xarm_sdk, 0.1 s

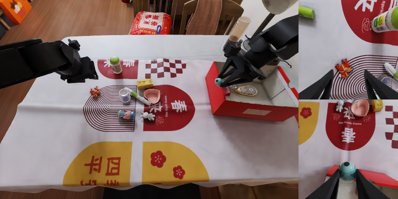R 480 -214 159, -9 48 -87, 99 9 -5, 28. L 550 260 80, 26 -14 -95, 12 -98 18, 54. Base. Camera 217 23 500, 49 0 -87, 1 -100 1
right.set_servo_cartesian([480.5, -214.2, 159.3, -176.5, -29.1, 93.3])
right.set_gripper_position(239)
left.set_servo_cartesian([549.7, 259.7, 79.9, 169.4, -13.7, 9.7])
left.set_gripper_position(461)
base.move(0.0, 0.0, 0.0)

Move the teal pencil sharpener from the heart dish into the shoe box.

right.set_servo_cartesian([485.6, -247.3, 150.1, -179.3, -31.4, 100.3])
right.set_gripper_position(185)
left.set_servo_cartesian([537.8, 260.2, 84.3, 173.6, -7.9, 16.5])
left.set_gripper_position(460)
